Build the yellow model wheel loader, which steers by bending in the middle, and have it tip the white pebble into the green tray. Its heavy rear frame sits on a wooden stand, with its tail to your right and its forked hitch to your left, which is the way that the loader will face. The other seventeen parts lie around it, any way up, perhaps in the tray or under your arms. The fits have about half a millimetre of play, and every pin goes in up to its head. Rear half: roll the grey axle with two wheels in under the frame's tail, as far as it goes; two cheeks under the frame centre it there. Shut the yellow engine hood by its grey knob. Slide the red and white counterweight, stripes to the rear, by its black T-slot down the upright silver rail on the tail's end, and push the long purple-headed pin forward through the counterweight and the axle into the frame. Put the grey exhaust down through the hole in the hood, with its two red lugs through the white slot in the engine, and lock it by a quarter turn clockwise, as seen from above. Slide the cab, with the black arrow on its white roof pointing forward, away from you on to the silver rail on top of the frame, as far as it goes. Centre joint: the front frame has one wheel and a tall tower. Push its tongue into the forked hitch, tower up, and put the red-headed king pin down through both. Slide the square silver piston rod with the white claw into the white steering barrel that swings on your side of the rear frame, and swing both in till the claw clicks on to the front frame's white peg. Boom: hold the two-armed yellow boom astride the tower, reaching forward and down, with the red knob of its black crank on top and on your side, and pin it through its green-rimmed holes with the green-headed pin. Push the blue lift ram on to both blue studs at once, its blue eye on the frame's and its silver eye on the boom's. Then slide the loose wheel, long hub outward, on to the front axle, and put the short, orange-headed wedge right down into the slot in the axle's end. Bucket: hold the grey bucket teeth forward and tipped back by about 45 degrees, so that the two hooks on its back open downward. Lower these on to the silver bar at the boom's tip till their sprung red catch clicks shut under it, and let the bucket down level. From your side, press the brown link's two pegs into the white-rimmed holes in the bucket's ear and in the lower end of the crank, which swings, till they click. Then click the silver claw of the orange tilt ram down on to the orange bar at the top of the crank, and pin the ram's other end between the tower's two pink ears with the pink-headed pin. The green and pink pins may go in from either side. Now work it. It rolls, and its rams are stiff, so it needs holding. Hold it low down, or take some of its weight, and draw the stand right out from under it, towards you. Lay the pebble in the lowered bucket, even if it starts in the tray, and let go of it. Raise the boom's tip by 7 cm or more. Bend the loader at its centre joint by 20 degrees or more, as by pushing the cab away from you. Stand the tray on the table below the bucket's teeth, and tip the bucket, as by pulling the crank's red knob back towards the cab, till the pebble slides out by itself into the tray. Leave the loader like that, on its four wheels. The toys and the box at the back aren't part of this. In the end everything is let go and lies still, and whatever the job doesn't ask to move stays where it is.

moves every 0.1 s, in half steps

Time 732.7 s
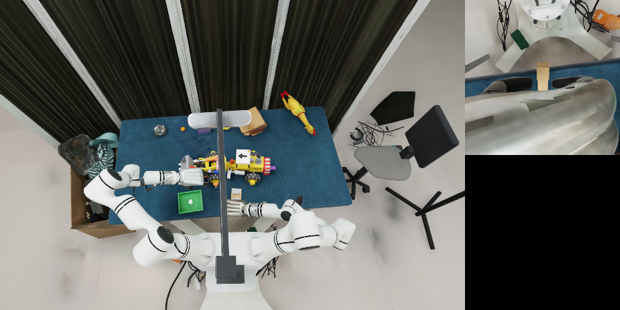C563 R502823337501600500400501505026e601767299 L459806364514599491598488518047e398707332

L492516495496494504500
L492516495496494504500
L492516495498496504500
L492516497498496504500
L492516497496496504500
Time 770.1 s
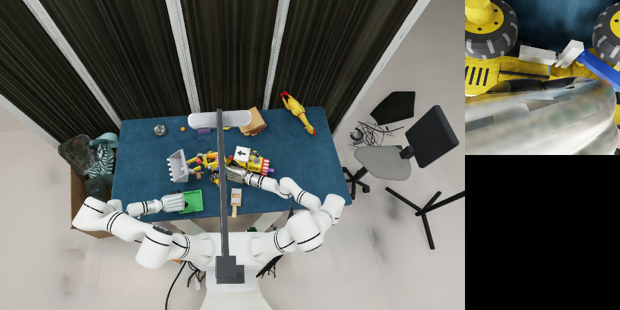C563 R504817395502571570400505499000e595763322 L432828352497596526599500512020e384723313

R517504517500506496500
R519504518500506496500
R519504516502506496500
R519504516502506496500
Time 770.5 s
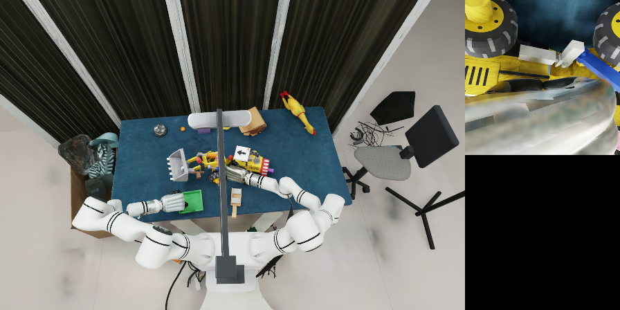C563 R504817396503571570400505499000e595763322 L432828352497596526599500512020e384723313

R519506516500506496500
R519506516500506496500
R519504516500506496500
R519504516500506496500
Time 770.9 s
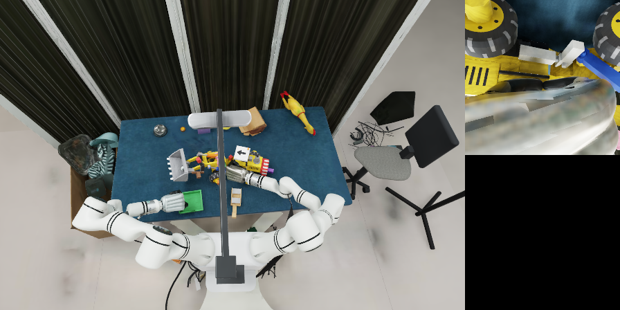C563 R504817396503572570400505499000e595763322 L432828352497596526599500512020e384723313

R519506516502506496500
R519506514502506496500
R517506513500506498500
R519506514500506498500
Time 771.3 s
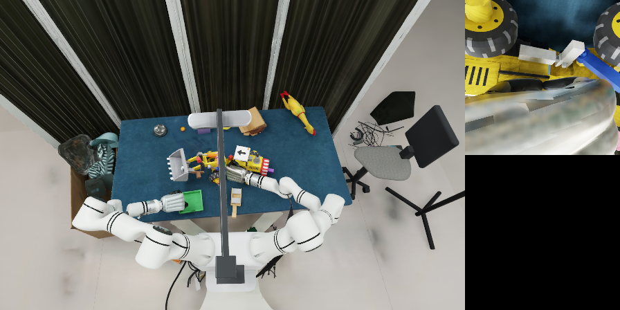C563 R504817396503571570400505499000e595764322 L432828352497596526599500512020e384723313

R519506514500506496500
R519506514500506496500
R519506514500506496500
R517504513500506496500
R517504513500506496500
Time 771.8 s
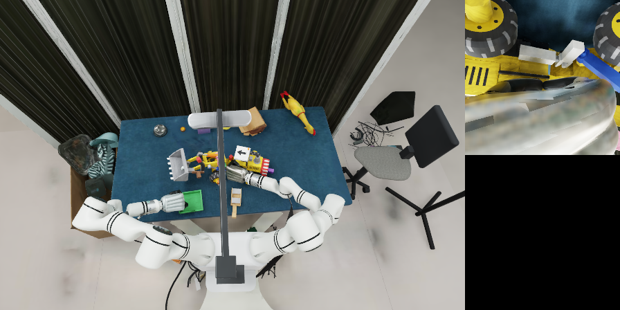C563 R505817396503571570400505499000e595763322 L432828352497596526599500512020e384723313

R517506513
R517506513
R517506511
R515506509
R516504505
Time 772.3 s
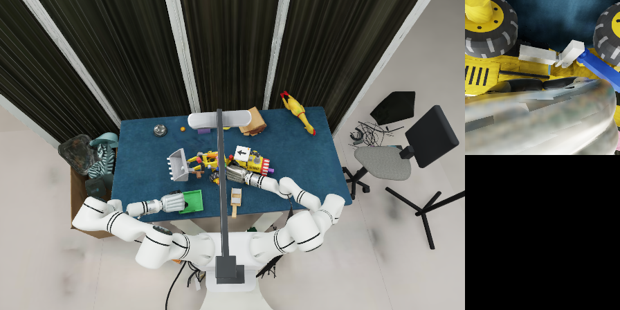C563 R505817396503572570400505500000e595763322 L432828352497596526599500512020e384723313

R514504503
R512504501
R510502501
R509496493
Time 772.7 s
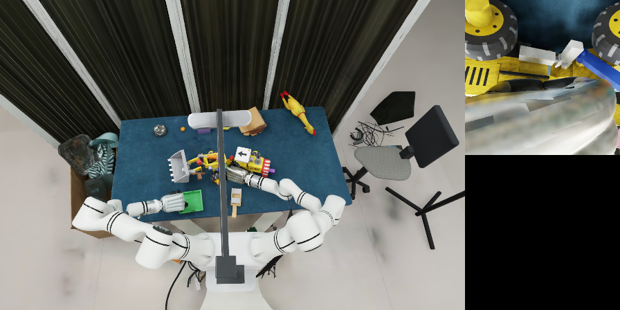C563 R506817395505571570400506501000e596763320 L432828352497596526599500512020e384723313

R507492485
R512482475500500500514
R518470471500500500509
R524464474500500498515
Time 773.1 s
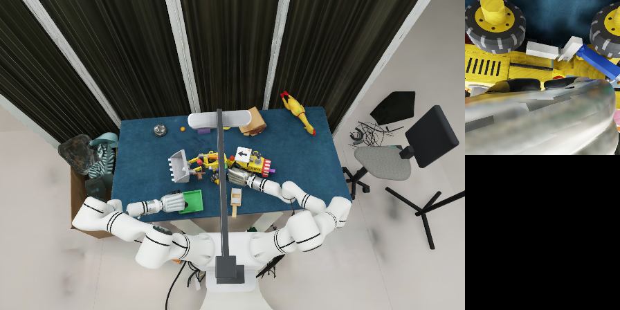C563 R508811390505571571400506501007e600760318 L432828352497596526599500512020e384723313

R528462474498500498513
R519478486498502498507
R508498495
R504504498
